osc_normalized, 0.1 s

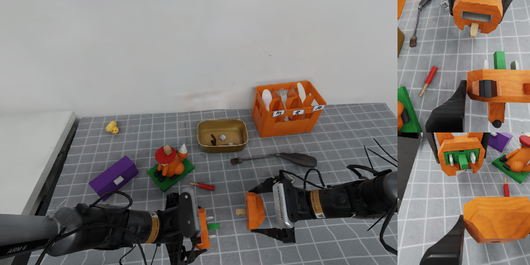R 220 -78 82, 14 79 -60, 99 -6 16, 82. L 182 61 85, 19 -63 -75, -98 -11 -16, 82. Camera 11 42 616, 66 2 -75, -1 -100 -3

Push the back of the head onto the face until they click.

[-0.024, 0.020, 0.004, -0.005, -0.016, 0.015, 0.19, 0.003, -0.034, 0.001, 0.004, -0.017, -0.022, 0.17]
